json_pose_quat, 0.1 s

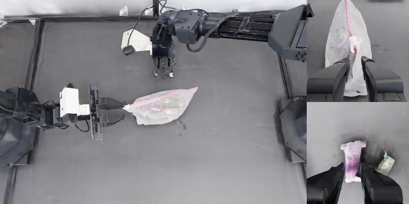R 197 -22 18, -17 2 -99, 98 -6 -17, 17. L 44 82 102, 14 -97 -20, -99 -14 -1, 11. Camera -117 5 680, 30 1 -95, -1 -100 -2
{"right": {"position": [0.197, -0.022, 0.018], "rotation": [0.063, -0.726, -0.682, 0.055], "gripper": 0.017}, "left": {"position": [0.044, 0.082, 0.102], "rotation": [0.414, 0.583, -0.510, 0.479], "gripper": 0.011}}

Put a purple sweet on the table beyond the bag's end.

{"right": {"position": [0.193, -0.023, 0.011], "rotation": [0.061, -0.727, -0.681, 0.064], "gripper": 0.000}, "left": {"position": [0.044, 0.081, 0.103], "gripper": 0.032}}
